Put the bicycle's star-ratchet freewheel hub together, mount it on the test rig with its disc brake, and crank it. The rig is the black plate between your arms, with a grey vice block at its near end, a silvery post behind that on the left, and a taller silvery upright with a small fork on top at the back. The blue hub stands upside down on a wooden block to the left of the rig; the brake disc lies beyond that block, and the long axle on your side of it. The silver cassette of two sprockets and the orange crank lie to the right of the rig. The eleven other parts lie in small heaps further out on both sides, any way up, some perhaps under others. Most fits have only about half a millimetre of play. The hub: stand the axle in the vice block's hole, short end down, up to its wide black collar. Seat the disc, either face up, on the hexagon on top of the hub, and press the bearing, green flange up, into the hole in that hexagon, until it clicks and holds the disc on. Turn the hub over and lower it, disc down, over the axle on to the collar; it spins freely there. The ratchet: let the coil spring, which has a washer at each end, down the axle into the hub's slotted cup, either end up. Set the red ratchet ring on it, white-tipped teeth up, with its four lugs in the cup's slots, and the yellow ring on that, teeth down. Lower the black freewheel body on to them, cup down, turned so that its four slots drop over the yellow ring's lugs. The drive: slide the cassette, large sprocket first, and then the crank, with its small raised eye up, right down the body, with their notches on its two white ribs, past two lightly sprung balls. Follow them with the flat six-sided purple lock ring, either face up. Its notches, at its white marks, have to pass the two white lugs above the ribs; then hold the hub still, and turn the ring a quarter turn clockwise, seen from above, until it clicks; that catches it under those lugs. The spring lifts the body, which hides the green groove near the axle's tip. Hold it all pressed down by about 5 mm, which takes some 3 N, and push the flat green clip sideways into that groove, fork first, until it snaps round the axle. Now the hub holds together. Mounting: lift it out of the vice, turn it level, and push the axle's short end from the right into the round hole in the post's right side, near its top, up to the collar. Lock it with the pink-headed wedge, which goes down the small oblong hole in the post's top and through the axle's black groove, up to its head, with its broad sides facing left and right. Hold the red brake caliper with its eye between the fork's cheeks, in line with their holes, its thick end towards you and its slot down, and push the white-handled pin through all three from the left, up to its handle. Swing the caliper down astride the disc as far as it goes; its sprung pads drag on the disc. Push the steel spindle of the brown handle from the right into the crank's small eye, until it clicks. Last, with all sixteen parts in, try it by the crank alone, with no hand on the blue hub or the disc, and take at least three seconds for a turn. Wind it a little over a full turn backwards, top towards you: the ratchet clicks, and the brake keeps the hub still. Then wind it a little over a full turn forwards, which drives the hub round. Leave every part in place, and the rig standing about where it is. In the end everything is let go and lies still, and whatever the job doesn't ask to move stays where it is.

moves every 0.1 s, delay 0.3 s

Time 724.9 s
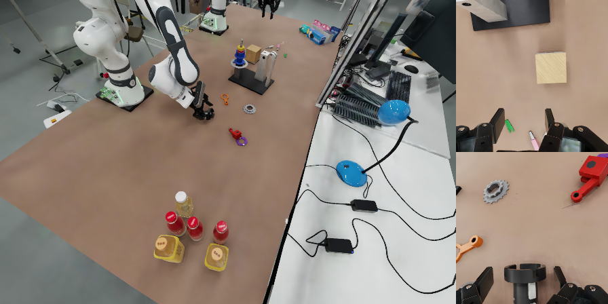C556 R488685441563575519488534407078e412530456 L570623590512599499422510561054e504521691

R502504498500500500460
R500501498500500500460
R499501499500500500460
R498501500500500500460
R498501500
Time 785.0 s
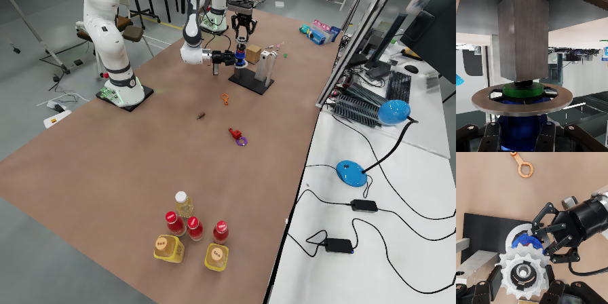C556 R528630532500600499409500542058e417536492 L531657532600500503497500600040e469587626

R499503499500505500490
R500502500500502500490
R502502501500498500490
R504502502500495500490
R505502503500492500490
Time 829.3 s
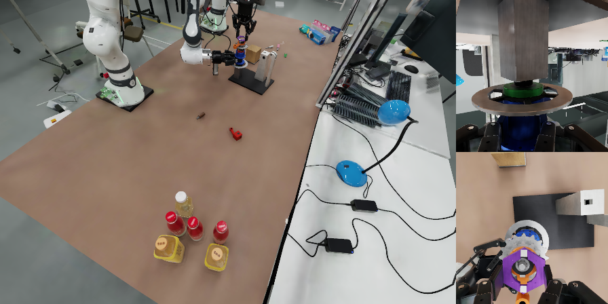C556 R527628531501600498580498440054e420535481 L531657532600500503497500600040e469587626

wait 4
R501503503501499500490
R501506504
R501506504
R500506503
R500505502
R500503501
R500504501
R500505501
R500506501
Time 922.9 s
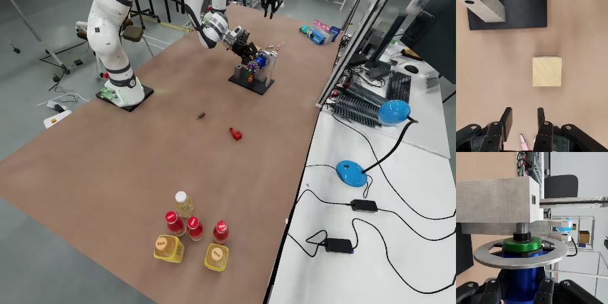C556 R555650511579525444521403486039e433551494 L571622589502600501417501556035e505522685

R507499515
R506499514
R506499514
R506499513
R505499512
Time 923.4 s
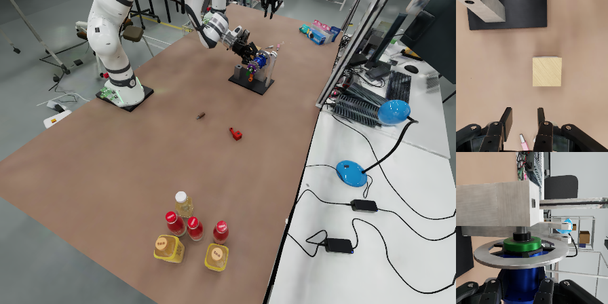C556 R555650512579525444521403486039e433552494 L571622589502600501417501556035e505522685

R504499511
R504499510
R503499510
R503499509
R503499509
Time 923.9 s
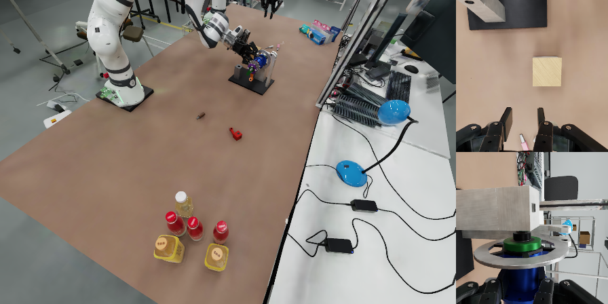C556 R556650513579525444521403486039e434552494 L571622589502600501417501556035e505522685

R503499508
R502499508
R502499507
R501499506
R501499506
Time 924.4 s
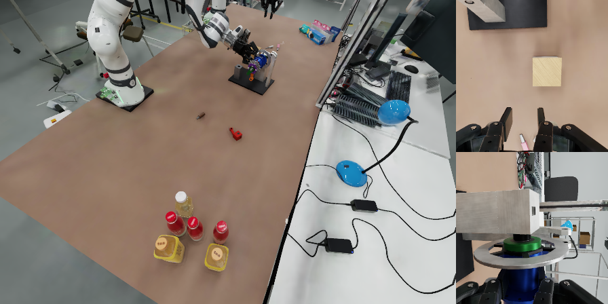C556 R556650513579525444521403486039e434553494 L571622589502600501417501556035e505522685

R500499505
R500499505
R500499505
R500499505
R500499505
R500499505
R500499505
R500499505
R500499505
R500499504 L507509509497498501509
R500499502 L514517519494497501509
R499500501 L520525528491496502506
L517521526492497503500
R499500501501500500523 L517521529492498503500
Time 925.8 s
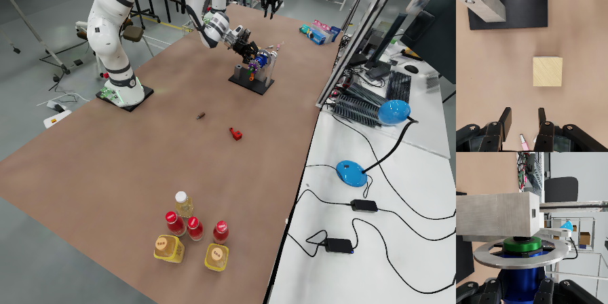C556 R557650514579525444521403486039e434553495 L571623590502600500417502555041e505522686

R499500501501500500523 L517521528491498503500
R499500501501500500523 L518524530490497503500
R498502496500500500516 L514519524491498503500
R484505496500501501506 L515520526491498503500
R472504504 L517521525491498503500
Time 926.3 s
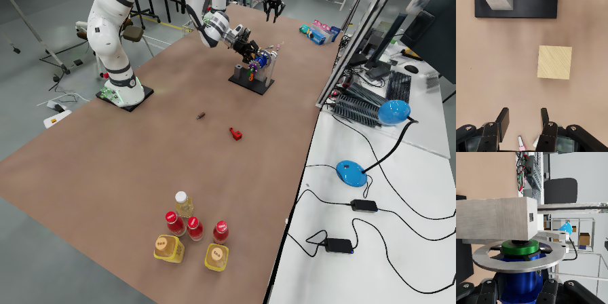C556 R557649516580525445520403486051e434553495 L579632599500600491414504550044e505522689

R461500511502501502500 L520524528490498503500
R461501511502501502500 L516519523492498503500
R460500506507501504500 L518521524492498503500
R461500499511502505500 L520523524491498503500
R459501488515504507500 L523527526490498503500
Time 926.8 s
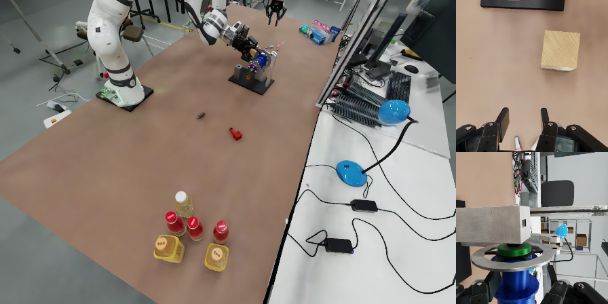C556 R554646519581524446520403487062e432551496 L585640609497598481411506545044e506522691

R466505483513504506500 L520524521492498502500
R467506476514504507500 L522526522493498502500
R467507472514504507500 L523526522492498503500
R465508469516504508500 L526529525491498504500
R469508472513504507500 L523525521493498503500
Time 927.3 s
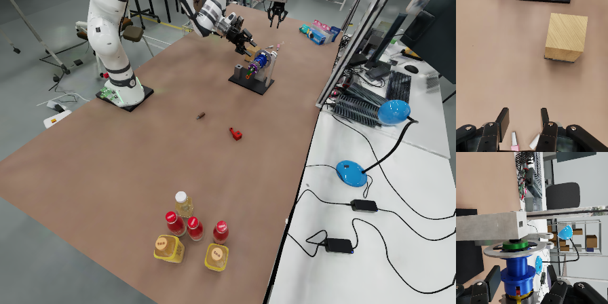C556 R546641525581531449522405478062e426544494 L591648619494595470409507540044e509522692

R468506470513504507500 L524526522493498503500
R467506470514505508500 L525526521492498503500
R465506468516505508500 L528528523490498503500
R469507471513505507500 L525523518492499503500
R468505470514506507500 L527524519492499504500
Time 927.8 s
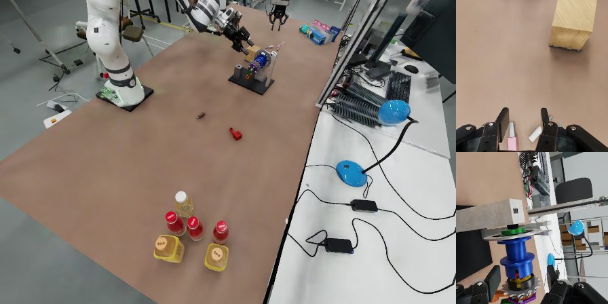C556 R540638521579541454527410466062e419536488 L597656629492592462407506535044e515524691

R466505470515506508500 L528524518491499505500
R464504468516506508500 L531527521489498505500
R469505471513506507500 L527523517491499504500
R466503468514506508500 L528526518491499504500
R464502467515507509500 L529527518491499504500
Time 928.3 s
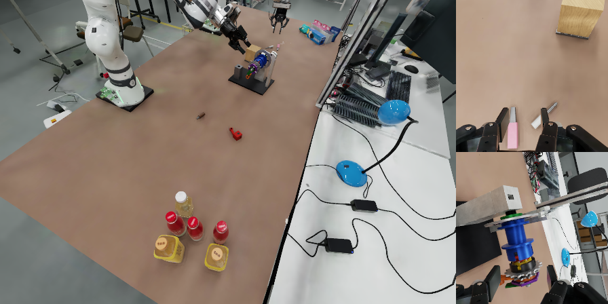C556 R535635516575552459532417453062e411530483 L604665638490588453405506530044e524527689

R464502467515507510500 L530527517490499504500
R460497462518508511500 L527531511491499504500
R456494459520508513500 L523535503492499503500
R462496464516507510500 L518529497494500502500
R460493462517508510500 L514520493495501501500
